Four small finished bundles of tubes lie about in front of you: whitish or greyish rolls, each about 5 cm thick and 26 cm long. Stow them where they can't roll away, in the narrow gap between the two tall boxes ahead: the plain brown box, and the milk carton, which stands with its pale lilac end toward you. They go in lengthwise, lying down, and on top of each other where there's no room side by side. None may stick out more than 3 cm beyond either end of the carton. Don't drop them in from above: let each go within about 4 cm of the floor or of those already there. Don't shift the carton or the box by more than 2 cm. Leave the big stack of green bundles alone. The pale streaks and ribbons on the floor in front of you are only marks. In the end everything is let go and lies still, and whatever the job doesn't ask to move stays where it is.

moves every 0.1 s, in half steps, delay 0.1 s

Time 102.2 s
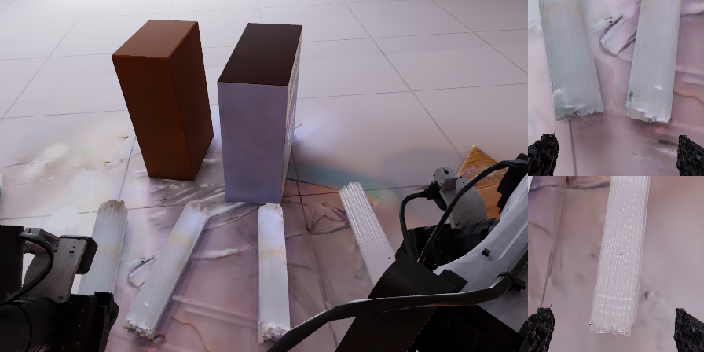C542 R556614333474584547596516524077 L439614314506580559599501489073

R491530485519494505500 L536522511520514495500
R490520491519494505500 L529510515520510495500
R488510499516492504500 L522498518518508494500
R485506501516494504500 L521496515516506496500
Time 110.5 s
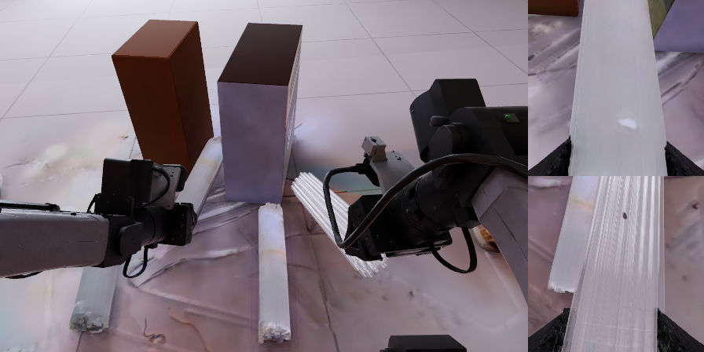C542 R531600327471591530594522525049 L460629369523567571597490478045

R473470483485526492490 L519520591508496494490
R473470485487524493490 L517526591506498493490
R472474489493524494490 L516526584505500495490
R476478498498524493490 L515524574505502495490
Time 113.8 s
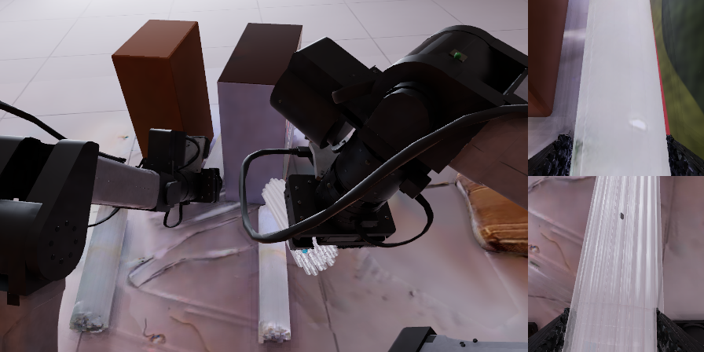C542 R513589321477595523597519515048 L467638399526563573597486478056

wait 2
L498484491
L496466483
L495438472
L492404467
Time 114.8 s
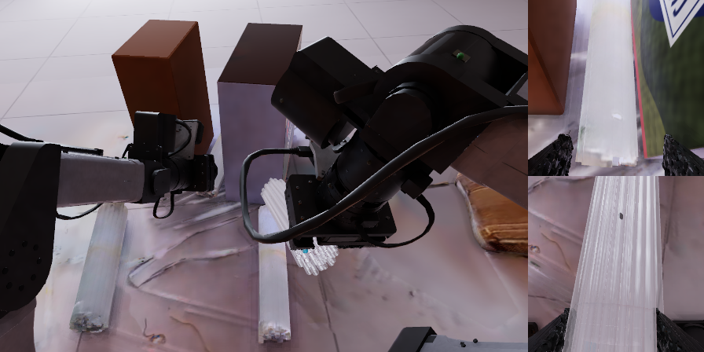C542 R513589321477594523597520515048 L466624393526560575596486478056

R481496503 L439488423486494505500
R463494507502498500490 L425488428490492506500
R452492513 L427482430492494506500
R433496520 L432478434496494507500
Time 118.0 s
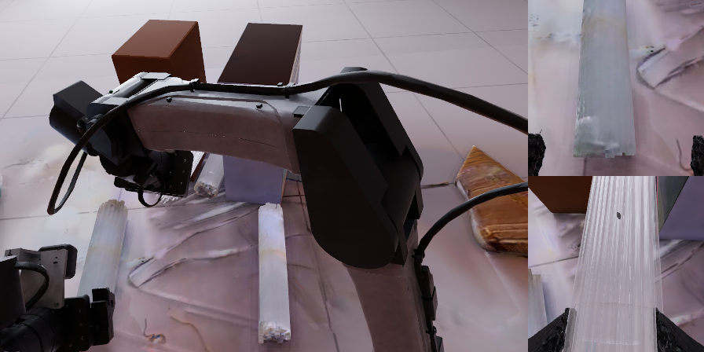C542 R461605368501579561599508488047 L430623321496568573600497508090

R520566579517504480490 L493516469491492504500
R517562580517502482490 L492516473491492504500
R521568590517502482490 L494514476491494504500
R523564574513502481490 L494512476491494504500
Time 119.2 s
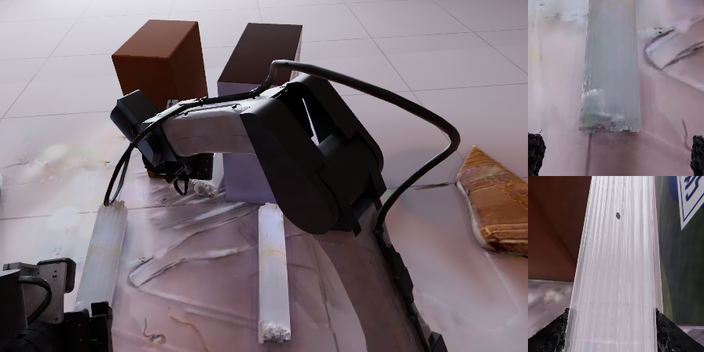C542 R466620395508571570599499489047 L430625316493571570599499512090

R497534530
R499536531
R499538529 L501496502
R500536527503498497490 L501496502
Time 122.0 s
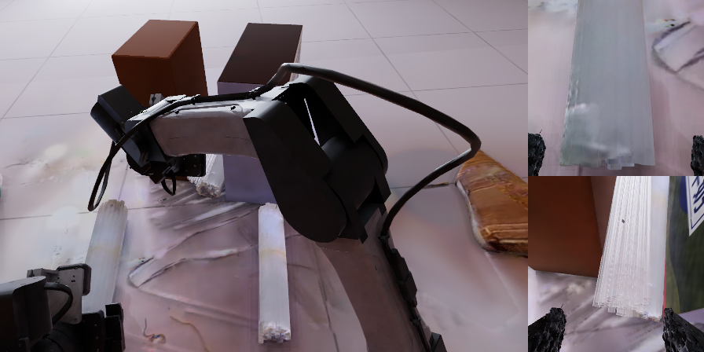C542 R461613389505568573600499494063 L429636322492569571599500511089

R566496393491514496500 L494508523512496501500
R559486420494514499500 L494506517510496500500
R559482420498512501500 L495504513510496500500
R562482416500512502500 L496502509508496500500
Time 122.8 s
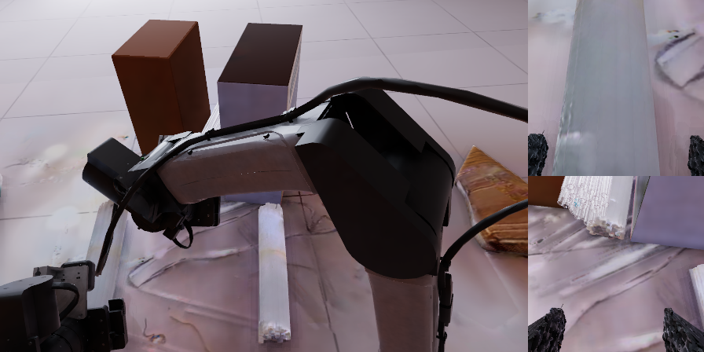C542 R470616364507571570600498492066 L429638326491566574599500512086

R574496411499510498506 L497508497
R572494409500508498508 L497508497
R576494412500508498508 L497510495
R578498418499508496500 L497508497
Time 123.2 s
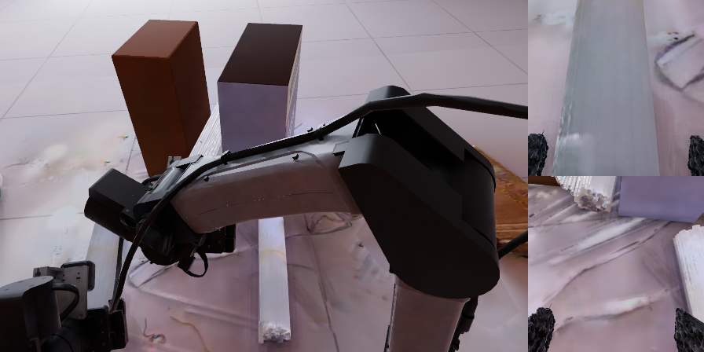C542 R475618352506571570600499493079 L429638326491566575599500512086

R582500419499508496507 L498504500500496500460
R584502420501506496507 L498498501502498500460
R585504422501506494500 L498498501502498500460
R587504425501506494500 L500498502502500500460
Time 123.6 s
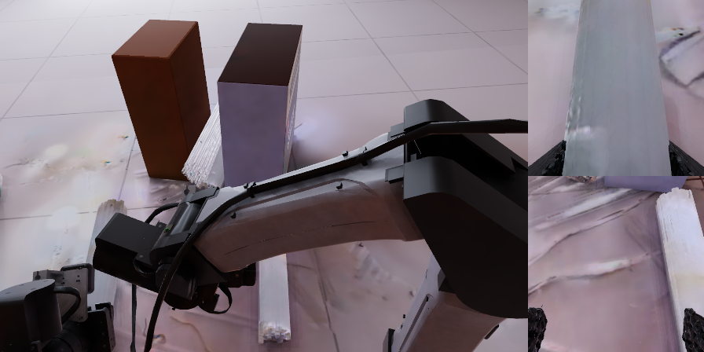C542 R481620340503572570600500495087 L428639326490566575599500513049

R588504427501506494500 L500498500500500500460
R592506430500504494500 L500498502500500500460
R595508431500504494500 L500482500500500500460
R595506439502504492500 L500470500
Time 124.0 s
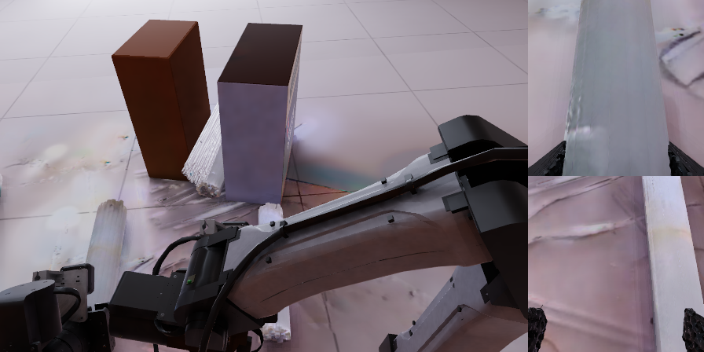C542 R487623328500572569600501499087 L428639326490565575599500514048

R592508446502504492500 L500460500
R584504461502506490500 L501462504
R576500478502506490500 L501460504
R569496486502508490500 L502464500
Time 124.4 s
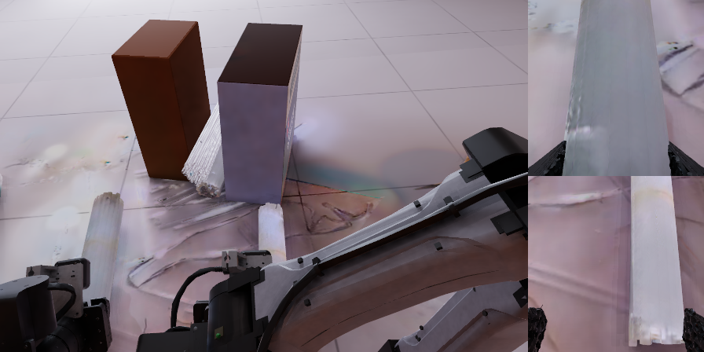C542 R493625318496573569600503503087 L428635326490564576599500514048

R566494492503506488500 L502462500
R561494495503506488500 L502464500
R561494496503506486500 L502468499
R560494498501506486500 L502470499
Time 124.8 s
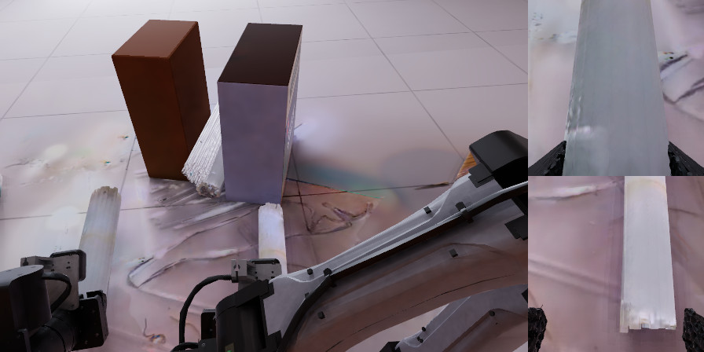C542 R495626316495573569600504503087 L428631326489564576599500514048

R558494498501504486500 L502468499
R558494498501504486500 L502466500
R559496496501504486500 L502468500
R556496499501506486500 L501474502
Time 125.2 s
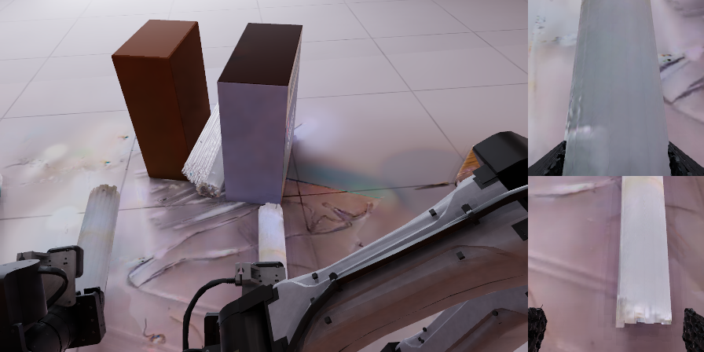C542 R496626315494573569600505503087 L428629326489565575599500514048

R555494503501506486500 L501480502
R554494505501506486500 L501482502
R554494505502506484500 L501480502
R554494505502506484500 L503480505
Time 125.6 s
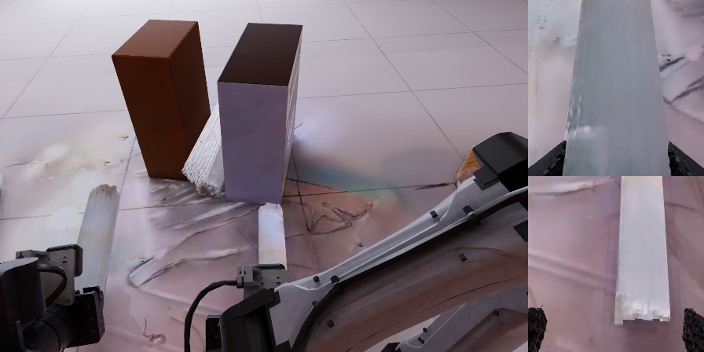C542 R497626315494573569600505503087 L428628326490566574599500514048

R549494504502504484500 L503480505
R540496504502502484500 L501488502
R533498502501502486500
R524498502501500488500
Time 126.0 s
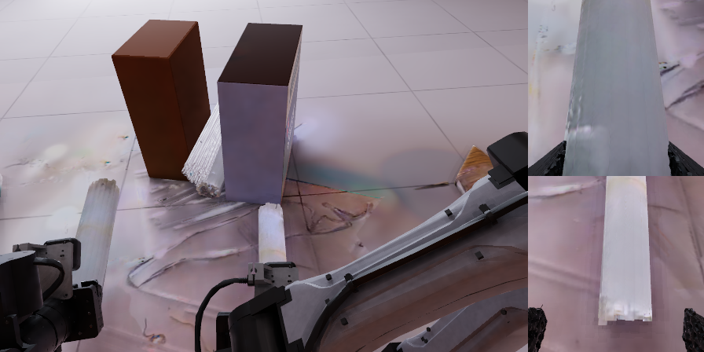C542 R500625315497572569600503501087 L428625326490565575599500514048

R516498502500500490500
R510500500500500494500
R504500501
hold
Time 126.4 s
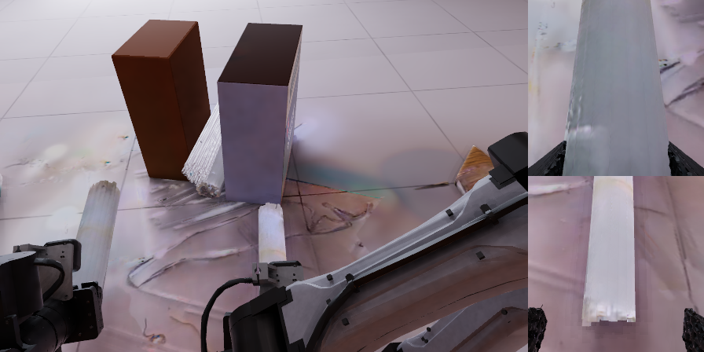C542 R503625315500572569600499501087 L428626326490566575599500514048

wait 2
R496510507506500501500 L516484510504510499490
R497522514510500500500 L533468518509518498490
R495532519514500501500 L551450525513526497490
R486534523517498504500 L567442529513534497490
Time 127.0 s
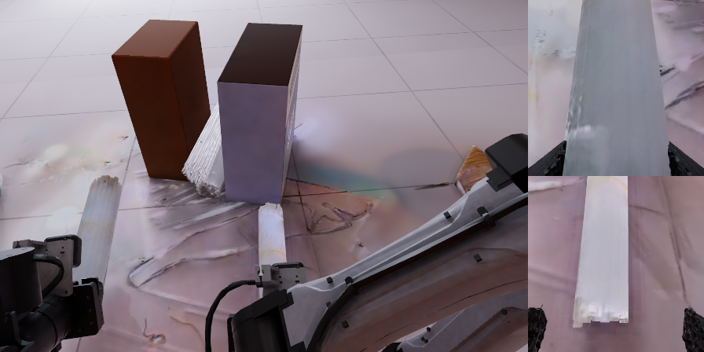C542 R505627315502572570600496501087 L430623328492564577599499511048

R478528523518498509500 L564450524511534497490
R475528527520498509495 L566454527509534496490
R474532529522498510495 L570460526505536495490
R475524525518498509500 L557474520503530497490
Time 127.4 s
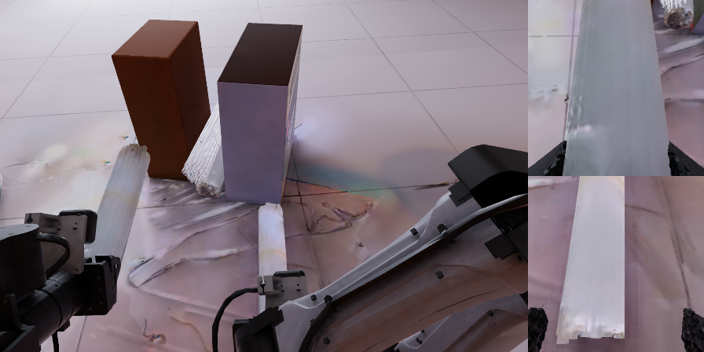C542 R506632318503567574600495501084 L439613333505557582600497496048

R476522523518498509500 L556476524500528498490
R473520524520498511500 L557484529497528497490
R478520523518498509494 L564480549495528497490
R480516522517498508494 L561480562495524497490
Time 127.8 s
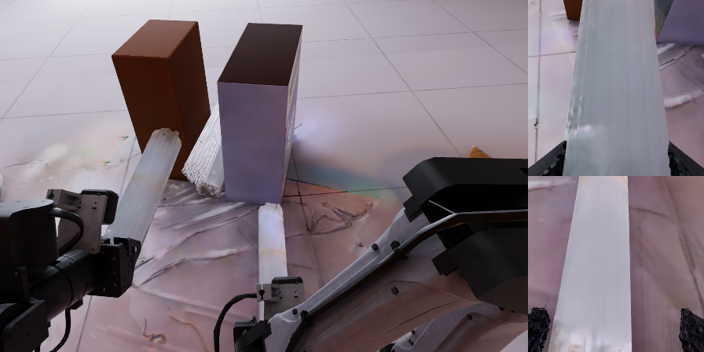C542 R505637320503563578600495500082 L446608338517557581598495483048

R478506515512498509500 L552488575492516498490
R479502511511498507500 L544490581495510497490
R483500510509498504500 L530490569499504498490
R485500511509498504500 L527490573501500496490
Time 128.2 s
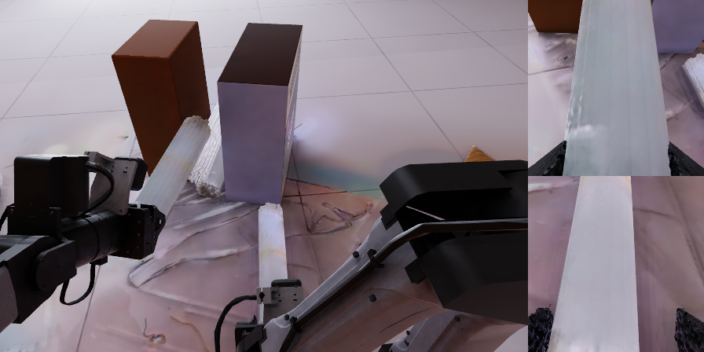C542 R504639321502561579600497500078 L454607349524561575597493476048

R485498509509498504500 L526490579501496496490
R487498509507498504500 L527490589501494496490
R492498508506498501460 L526492593503492497490
R495498505504498501460 L524496593503492497490
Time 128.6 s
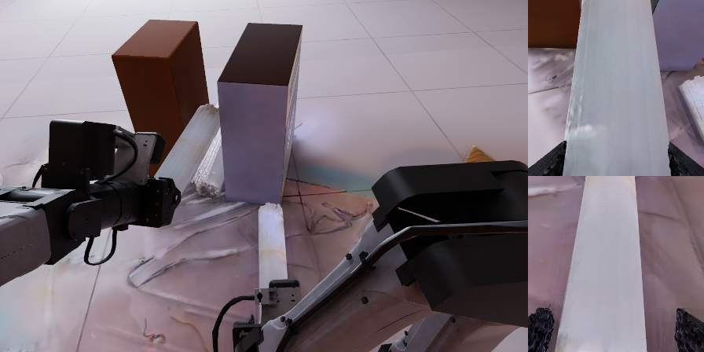C542 R503639322501559581600498500068 L458605360525563573597490476048

R497500503502498500460 L526500595501492496490
R500500502502500499460 L518502570503494497490
R500500500502500500460 L516510570500494498490
R500500500500500500460 L513518573
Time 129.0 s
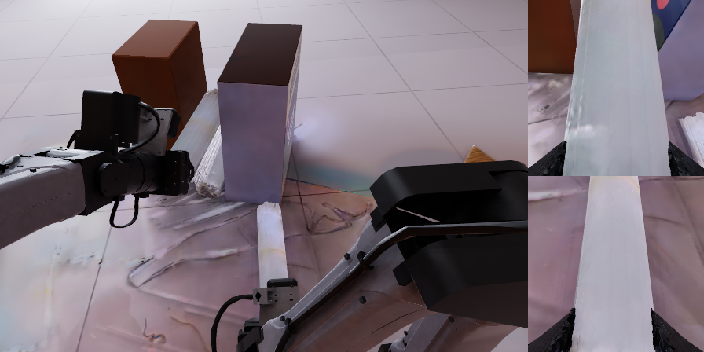C542 R503638323500558582600498501041 L461605372524563574597489478048

R500500498500500502460 L517524591499496498490
L513526565
R500486498 L515528564
R500474498 L517526564497500497490
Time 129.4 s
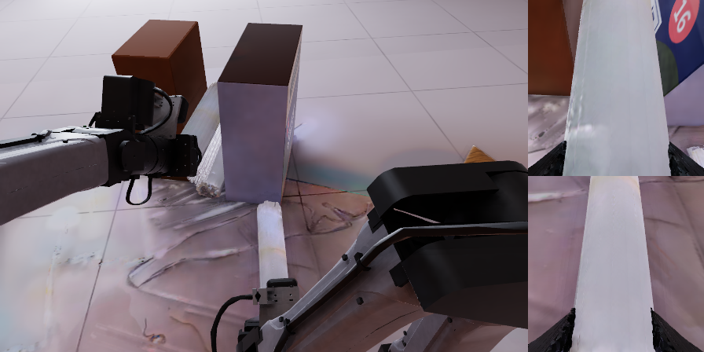C542 R503638323500557582600498501041 L463606384524563574597488479048

R500464498 L519528573
R500460498 L518536560494500499490
R498452500 L514542536492500500490
R496450499 L514544520490500500490
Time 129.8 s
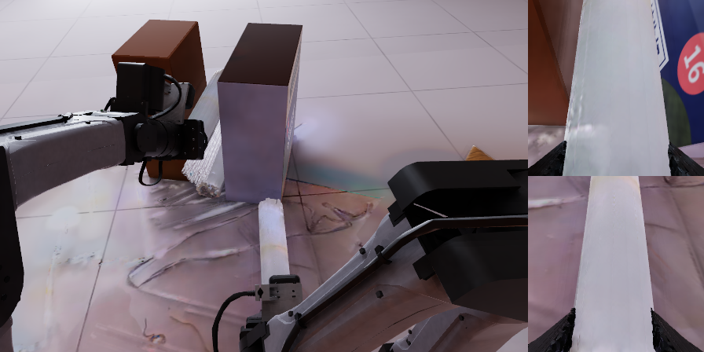C542 R503636323500557582600499501041 L464606395524562575597487479048

R496450499 L514542512490502500490
R499454498 L514542510492502500490
R500458500 L515542508492502500490
R500460500 L515542506492502500490
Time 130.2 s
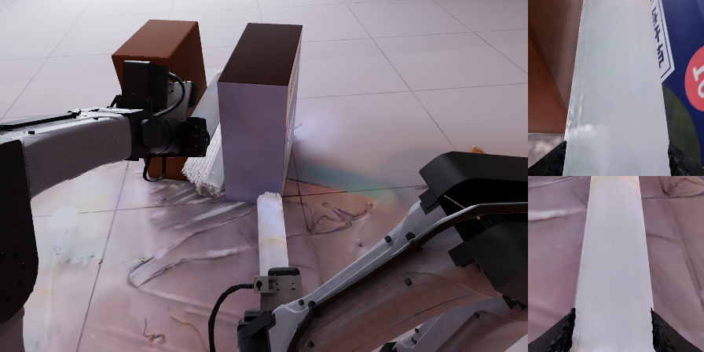C542 R503631323500558582600499501041 L465608398524562575597487480048

R498460500 L515540508492502500490
R498460500 L515538508494502499490
R496462499 L515536506494500499490
R496468499 L514536503494500500490
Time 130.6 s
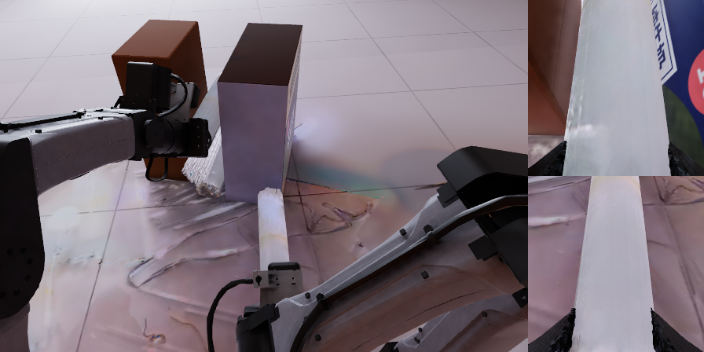C542 R503628323500558582600499501041 L465609399524563574597487480048

R498474500 L514534503494502500490
R498476500 L512532503
R496478499 L510532502
R496480499 L508532502
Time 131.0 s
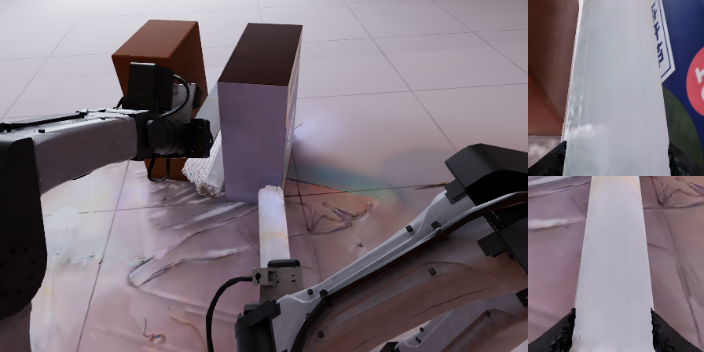C542 R503627323500558582600498501041 L466609399524563574597487479047

R498488500 L508528502
R500496500 L506516501
L504504501
L500496502
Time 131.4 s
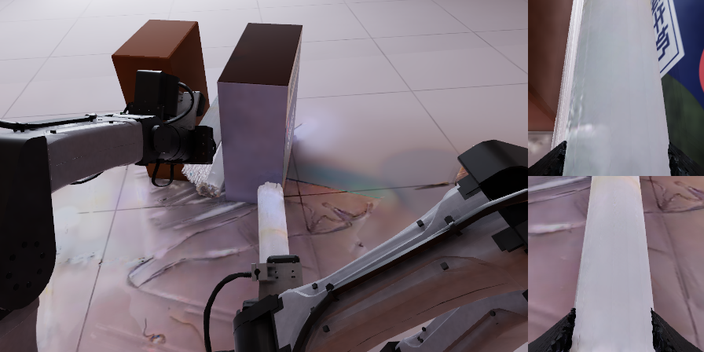C542 R503625323500558582600498501041 L467614399525565572597486479047

L500496502
L500496502
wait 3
L500498500500498498514
L500498500500498498512
L500498500500500498511
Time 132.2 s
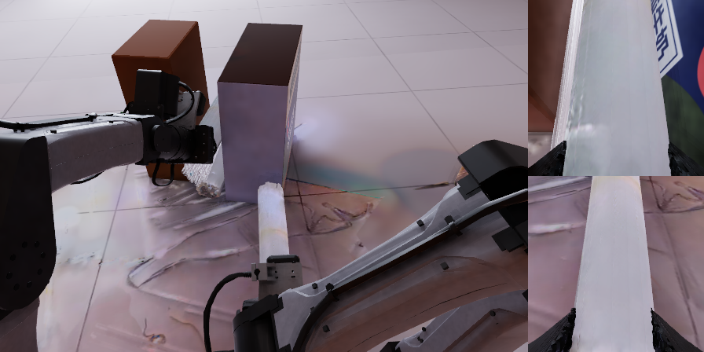C542 R503625323500558582600498501041 L467614399525565572597486479053

hold
hold
hold
L498480491
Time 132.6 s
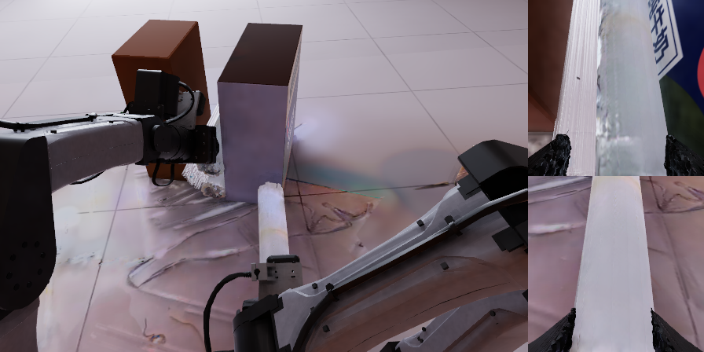C542 R503625323500558582600498501041 L467614399525565572597486480059

L496464484
L495438472
L491412461
L489388452
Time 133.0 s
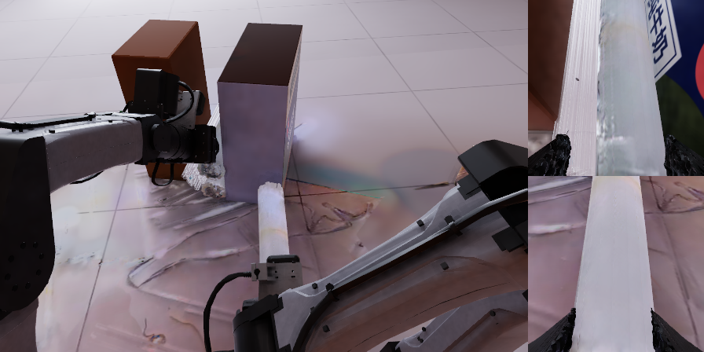C542 R503625323500557582600498501041 L467612398525565572597486480059

R480488499504498501490 L465394448501498502500
R461476499510494502490 L444420443497496503500
R461474499512494501490 L446462445491496504500
R453466499518494502490 L428488457488494507500
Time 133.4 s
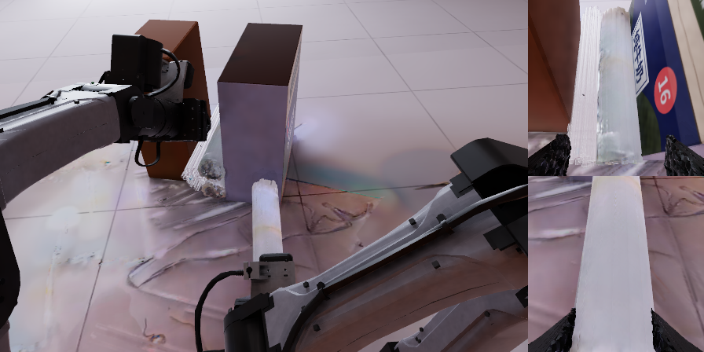C542 R499623323499556583600500502041 L464595394524561575597486480059

R445460499522492501490 L422500464485496509500
R436454499524492502490 L420502466487496509500
R433452504524494502490 L415492469489496510508
R434454510523496499490 L417480471494496509508
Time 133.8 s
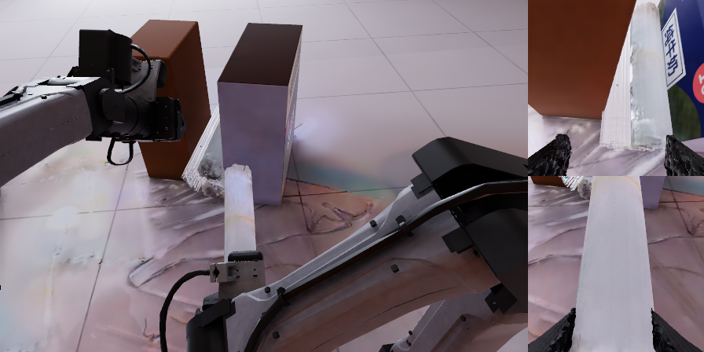C542 R489617322494548588600503505041 L453595392519565574598488486060

R433458514523496498490 L422474472494498509500
R432462526519498497490 L422470474496498507512
R431468537515502498490 L424470473496498507512
R427470544513504499490 L424476473494498509507
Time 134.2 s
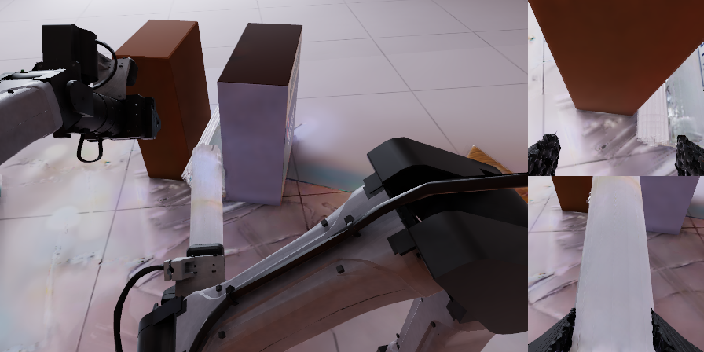C542 R477610324492539592600504507041 L440594392513566574599490490074

R445480532509502498490 L449482473494500507500
R453484542507506498490 L449482475494500507512
R459484556504512499490 L443490473492500506512
R459484566502514500490 L434488473492498506507
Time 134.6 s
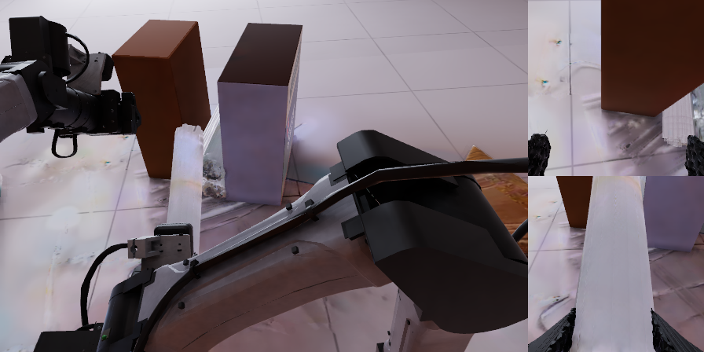C542 R469606331496536593600504503041 L431591391509566574600493493086

R465482574502516500490 L428490474492496508500
R471482575500514500490 L435498471488496507500
R476488562498510500490 L453506474486498505500
R480486565496510501490 L461512474486498505500
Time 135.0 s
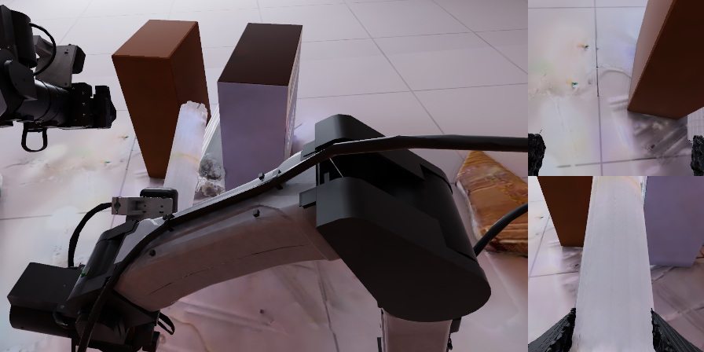C542 R465603343505535594600504493041 L420587390504566575600497498090

R479486569494508500490 L465520475484498504500
R478490565491506502490 L471524474485500502500
R481492569487504501490 L475522477485500502500
R480494571485502501490 L478526480485500502500
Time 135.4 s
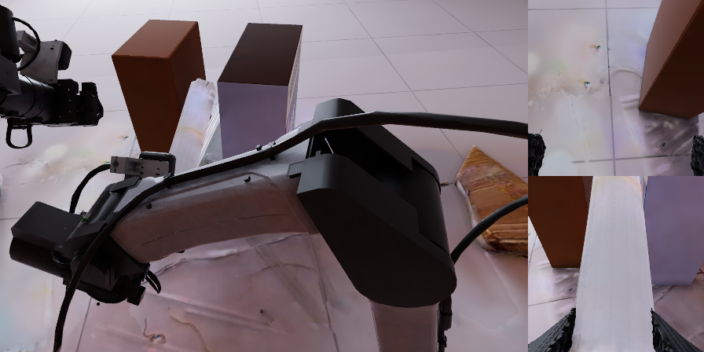C542 R464599352512535593599504486041 L417585389502566575600498499090

R479494577483502502490 L484526482487500501500
R484498582481500503490 L486528482487500501500
R487504585481498503490 L488530483485500501500
R487506585479496503490 L490530483487500501500
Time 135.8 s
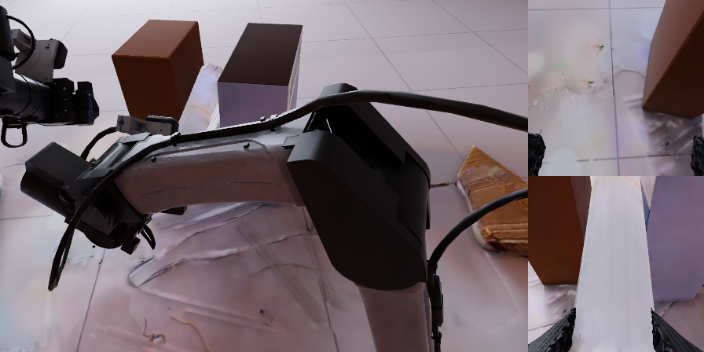C542 R465595366518540590598502480041 L415585389501566575600499500090

R485512587479496503490 L490528483487500501500
R484516589479494503490 L490528483487500501500
R489522586479492503490 L489528485488500499500
R486528583477490502490 L493524488490500500500
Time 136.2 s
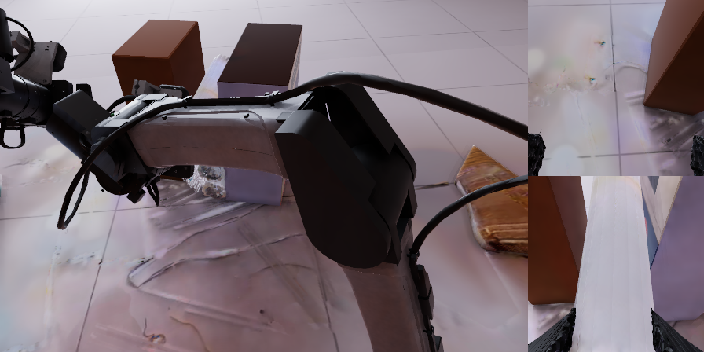C542 R467594381521547586597500476041 L414586388501568573600499500090

R479528575479486503490 L498516493494500500500
R474526564481486503490 L503506497
R476528548483484504490
R476526539484486504490
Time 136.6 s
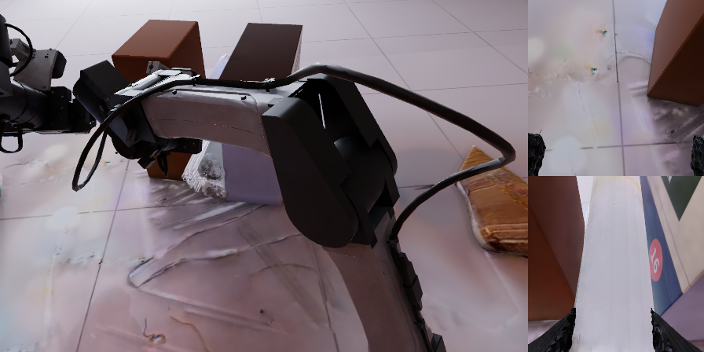C542 R468595393521553582597497477041 L413588387501571571600499500090

R479524528487488503490
R478524523489488503490
R479528518491490504490
R479530518490490506490
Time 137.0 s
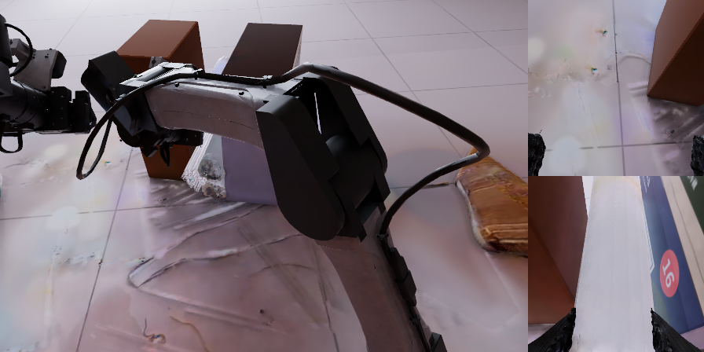C542 R467597397520556580598496479041 L413588387501571571600499500090

R479530519492490506490
R478528521494492507490
R478524523496492507490
R476520521498492510490
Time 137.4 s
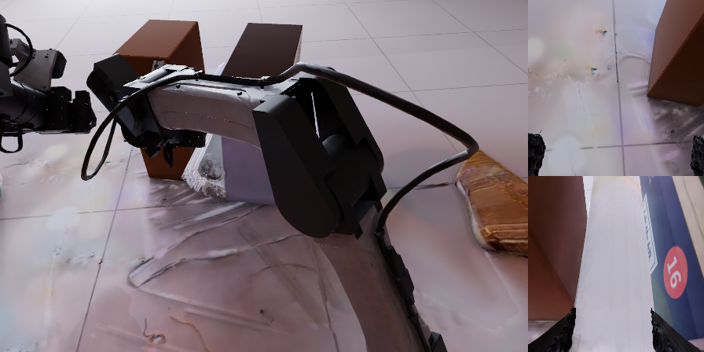C542 R468600398520558579598493481041 L413588387501571571600499500090

R475514518497492512490
R473508516499492512490
R474506514501494513490
R474506514501494513490
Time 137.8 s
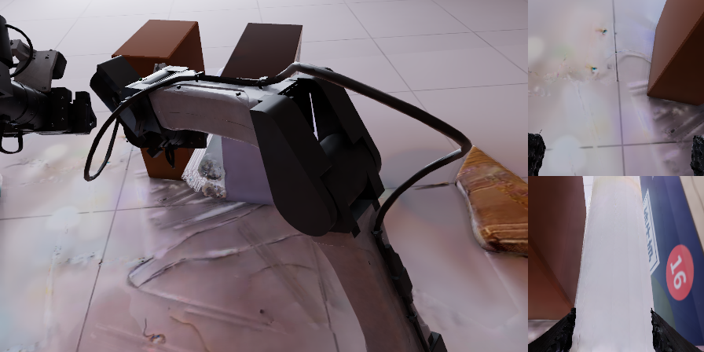C542 R468601399520559578598492481041 L413589387501571571600499500090

R474506514501494513490
R476504513501494511490
R483502510502496509490
R490498508502498507490
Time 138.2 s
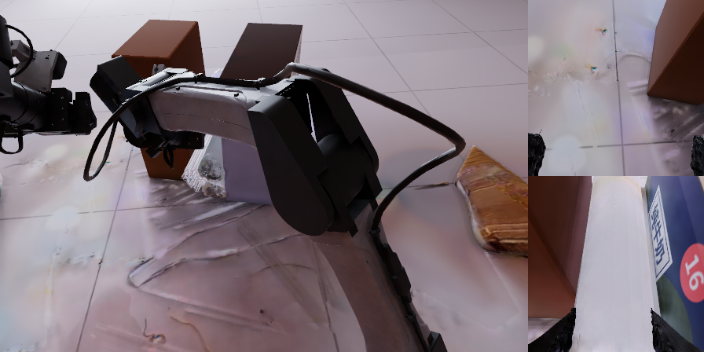C542 R466602400516560578599495483041 L413589387501571570600499500090

R495496505
hold
hold
hold
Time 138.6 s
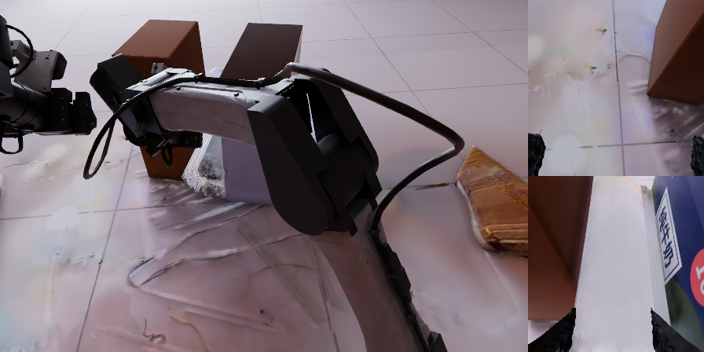C542 R464602401514560579599498484041 L413589387501571570600499500090

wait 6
R502516499
R502530499
R502546499502500499490
R503562497
R503562495
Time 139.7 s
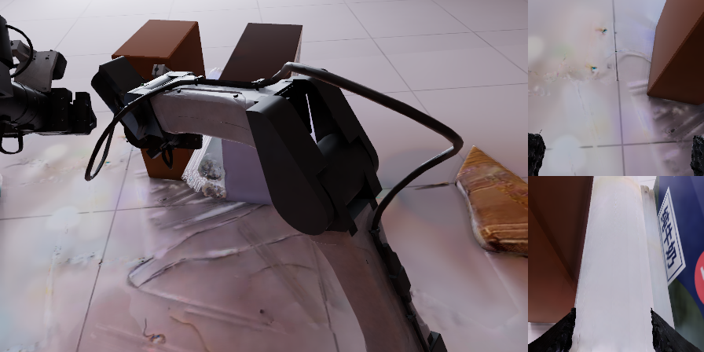C542 R464604401513559579599499484041 L413589387501571570600499500090

R501550494503500497490
R501536496
R501530494
R505524495
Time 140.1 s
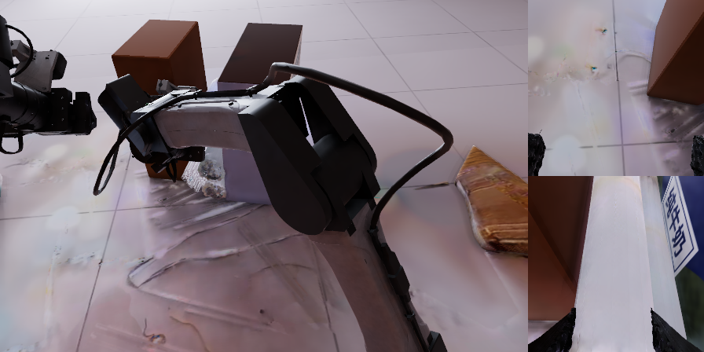C542 R464610401513559580599499484041 L413589387501571570600499500090

R506522493
R508522492500500494526
R506520491500500494526
R508522492500500494523
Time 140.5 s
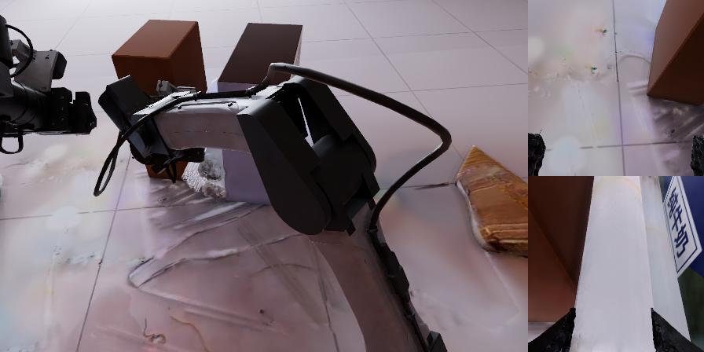C542 R464610402513558580599500484054 L413589387501571571600499500090

R509518490498500493500
R506512491
R501504494
R499484487
